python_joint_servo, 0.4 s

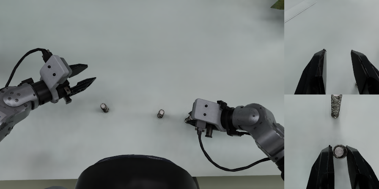R joints -12 -67 26 -24 27 24 45, 202 -124 54, 13 64 -76, 98 -21 0, 17. L joints -53 96 -72 -15 -74 -8 -24, 295 137 146, 52 -73 -44, -81 -59 1, 32. Camera 99 7 718, 24 0 -97, 0 -100 0
right.servo_j([-0.218, -1.175, 0.455, -0.417, 0.466, 0.416, 0.789])
right.gripper.move(0.017)
left.servo_j([-0.933, 1.675, -1.261, -0.255, -1.290, -0.137, -0.415])
left.gripper.move(0.032)

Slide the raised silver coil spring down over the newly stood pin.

right.servo_j([-0.209, -1.149, 0.476, -0.387, 0.434, 0.388, 0.776])
right.gripper.move(0.000)
